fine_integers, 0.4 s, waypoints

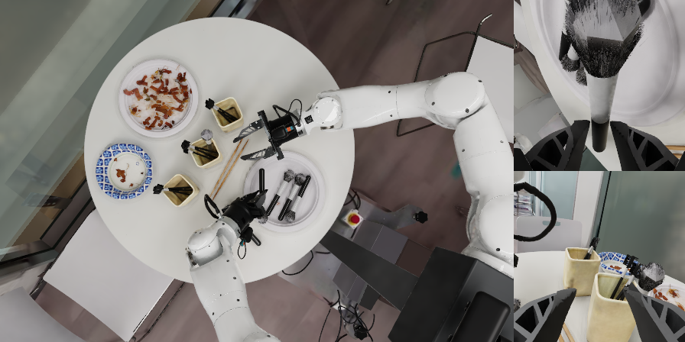R 557 -111 165, 61 78 -15, 79 -58 19, 41. L 447 -31 93, -19 -76 -62, 66 37 -65, 17. Camera 457 -30 1112, 3 -5 -100, -87 -49 0
55671,-11081,16463,-17814,-10878,-16804,4145,44693,-3060,9319,10881,24783,-12819,1709

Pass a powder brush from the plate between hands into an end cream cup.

50261,-8355,17585,-14514,-14504,-18949,4230,46671,-256,12608,4548,25308,-13614,0
